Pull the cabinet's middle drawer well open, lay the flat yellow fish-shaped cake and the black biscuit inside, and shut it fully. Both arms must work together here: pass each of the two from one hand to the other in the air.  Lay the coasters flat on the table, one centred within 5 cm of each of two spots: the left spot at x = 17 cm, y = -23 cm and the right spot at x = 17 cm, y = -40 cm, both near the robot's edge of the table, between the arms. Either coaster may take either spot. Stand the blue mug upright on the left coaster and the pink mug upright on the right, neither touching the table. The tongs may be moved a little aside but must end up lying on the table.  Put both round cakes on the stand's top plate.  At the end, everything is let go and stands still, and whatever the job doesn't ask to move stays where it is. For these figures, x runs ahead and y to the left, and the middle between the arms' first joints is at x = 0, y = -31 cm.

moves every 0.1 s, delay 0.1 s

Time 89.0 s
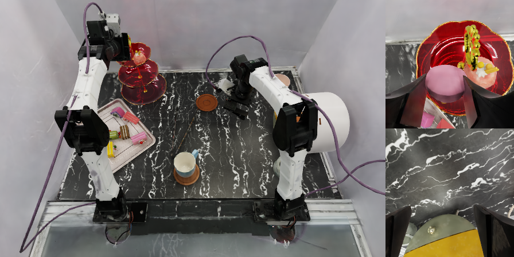C559 R555686383495599515542488590087 L428645429504550587600499496045

R452509542511515517500
R450509543511515518500
R453508541511514517500
R451508542511514518500
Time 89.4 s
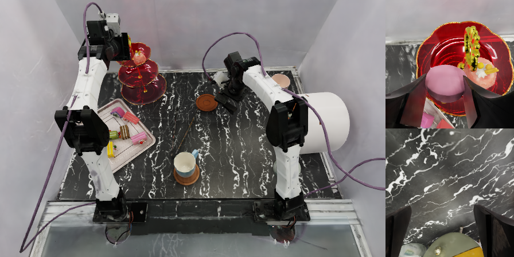C559 R546689392489597523556486582087 L428645429504550587600499496045

R450508543512515518500
R452505542512513517500
R450506543512514518500
R449506544512515518500
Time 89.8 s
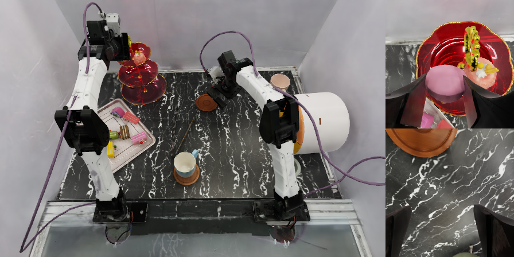C559 R537693400484594532568487572087 L428645429504550587600499496045

R453504542512513517500
R452504544512514517500
R451504544513515517500
R454501543513514517500
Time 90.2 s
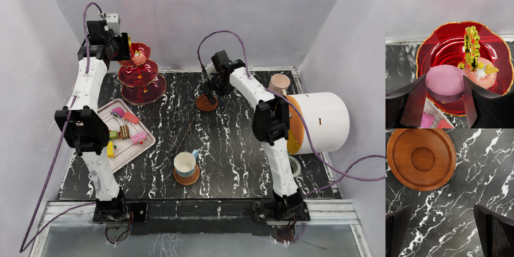C559 R527696410479589541579491560087 L428645429504550587600499496045

R456503540512514516500
R459502536512513515500
R462499536512512515500
R466499531511510513500
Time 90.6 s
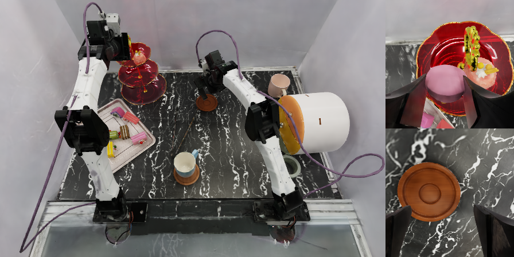C559 R520699417478585548586494550087 L428645429504550587600499496045

R469500527510507511500
R473502523509505510500
R476504519508503508500
R477503517508502507500
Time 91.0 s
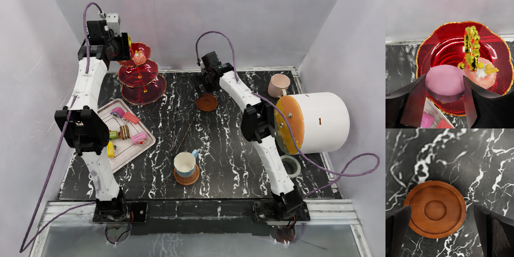C559 R516701421478582552590497543087 L428645429504550587600499496045

R478503517508501507500
R477503517508501507500
R477504517508500507500
R478503515508500506500
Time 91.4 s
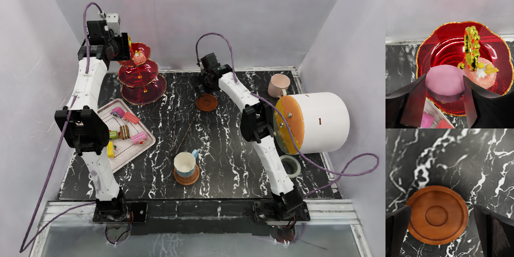C559 R515703423478581554591498541087 L428645429504550587600499496045

R479501514507499506500
R480498513507499506500
R481498512507499506500
R481497512507499506500
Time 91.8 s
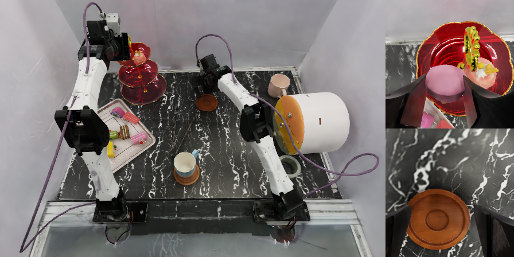C559 R515704423478581554591498541087 L428644429504549587600499496045

R481497512507499506500
R483498510506499505500
R487500508504499504500
R492500506503500503500
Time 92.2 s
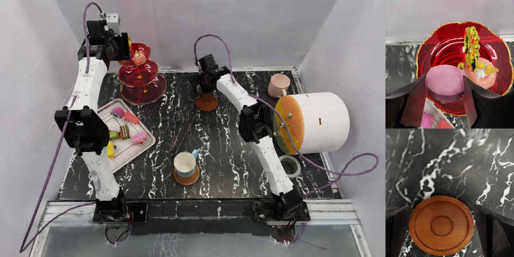C559 R512704425475578557591499541087 L428644429504549587600499496045

R497499504
R499496504
R500496502
R502497499
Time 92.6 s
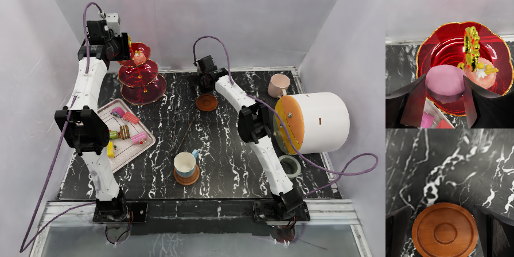C559 R510704427474576559591499541087 L428644429504549587600499496045

R502498499
R502498499
R502497499
R502497499
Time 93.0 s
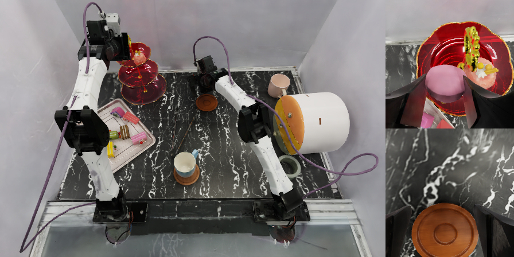C559 R510705427474576559591499541087 L428644429504549587600499496045

R502497499
R501497499
R501496499
R501496499
R500500501 L500500500500500500523
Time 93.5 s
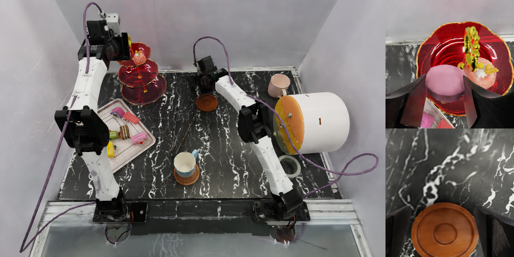C559 R510705426474577559591499541087 L428644429504549587600499496045

R499503503 L500500500500500500523
R498506504 L500500500500500500522
R498511504
R498515504 L499488491
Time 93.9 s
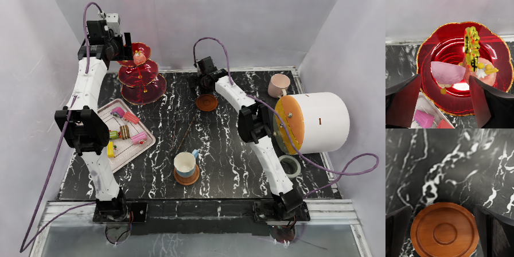C559 R510706426474577558591499541087 L428644429504549587600499496066

R499519503 L499476483
R499513504 L499476483
R498507505 L498468478
R497502505 L498466475
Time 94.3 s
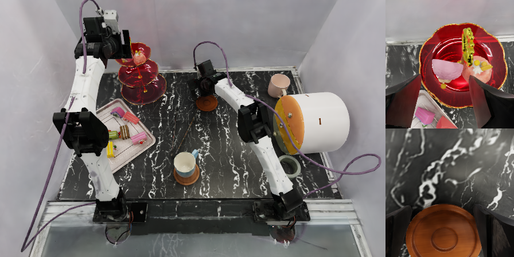C559 R510711426475578558591499541087 L429639427504548588600499496066

R497502504 L498474477
R504502498 L498484468496500500528
R510502493 L498495459495500500528
R516499488 L499503452494500500520
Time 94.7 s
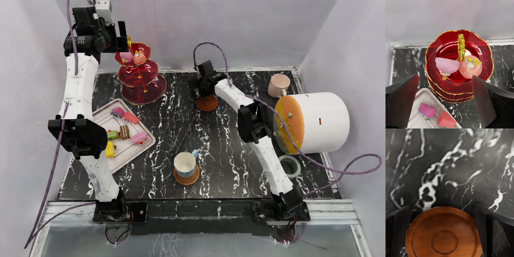C559 R510711426474577559591499541087 L429627420504546589600500496084

R500500500500500500500 L500500500500500500500
R500500500 L500500500500500500500
R495501507 L499509511
R500512500 L498527502493500500500
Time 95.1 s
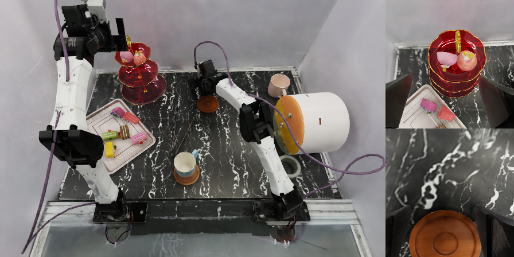C559 R510707426473574561591499541087 L429620414504542591600500496094

R503519495495500498500 L498523501494500500500
R502518496496500498500 L499520501495500500500
R501517497497500498500 L499520501495500500500
R501515497497500499500 L499518501495500500500
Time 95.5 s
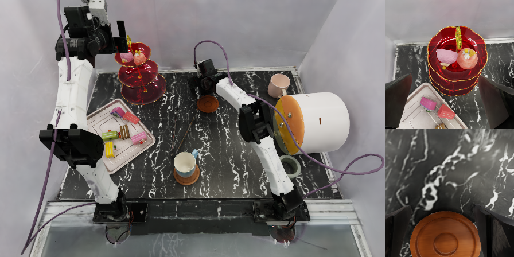C559 R510708426473575561591499541087 L429622414504544590600500496094

R501510498 L499513501497500500500
R501502500 L499508501
L500507501
L500502502
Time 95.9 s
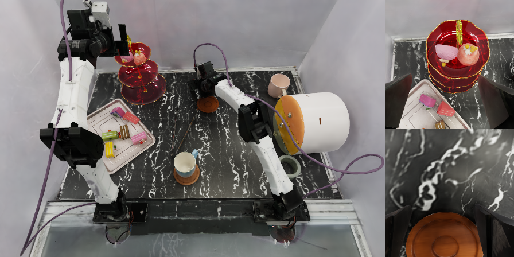C559 R510711426474577559591499541087 L429626414504547588600499496094

L500498502
L500498502
R501496498 L499511494496500500500
R501494496 L497525487492500500500
R502493496 L497528485491500500500
R503494493 L497516473494500500500
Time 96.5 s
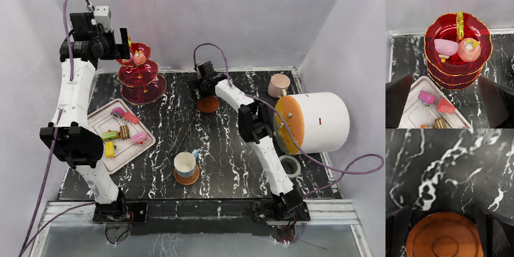C559 R510711426474577559591499541087 L429631413504551586600499496094

R506494491 L498498462
R506494489501500500500 L498488460
R510494487 L498481473504501500500
R514494487 L498485489504501500500
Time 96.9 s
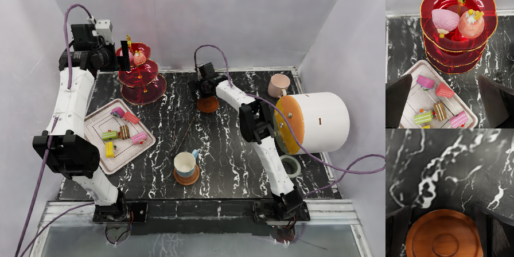C559 R511711424474576560591499541087 L429635402504556583600499497094

R520494487 L498498499
R525494488 L499506501
R528494487 L500506501
R531494487 L500506501
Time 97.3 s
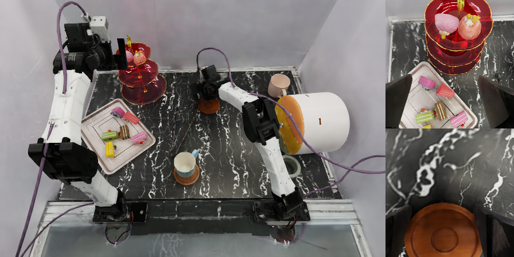C559 R514711420473576559591500542087 L429631401503553585600499497094

R530495484499500498500 L500505501
R528495482 L500504501
R526495475497500497500 L500503501
R525495469494500495500 L500503501
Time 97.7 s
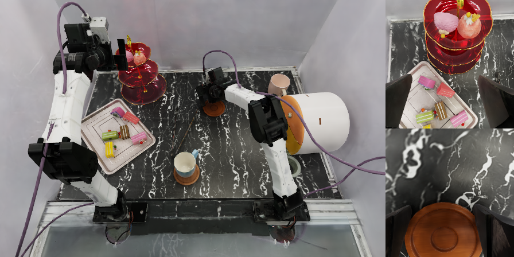C559 R520711416473576559591501541087 L429632401504553584600499496094

R520496460489500493500 L500503501
R517496454485500492500 L500503501
R514497447482500490500 L499502501
R512498441480500490500 L499502501
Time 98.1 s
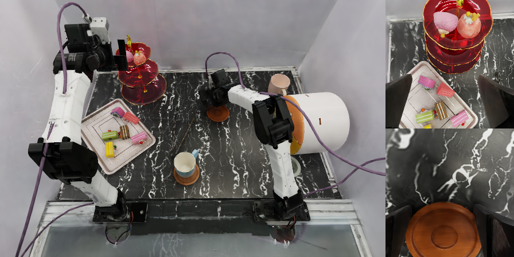C559 R525712408477582552591500541087 L429632401505554584600499495094

R508498437479500490500
R506498434479499489500
R507498433479500489500
R508499433479500489500
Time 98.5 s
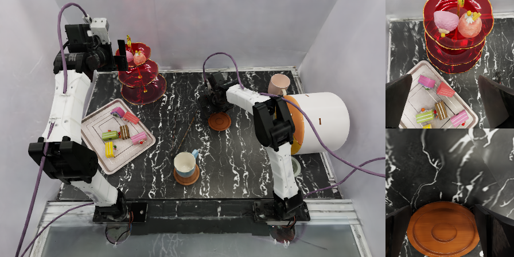C559 R525712394483592536591501542087 L428633401504554584600499496094

R510498433482501490500
R510498433485501492500
R510497434489501494500
R509496436491501495500
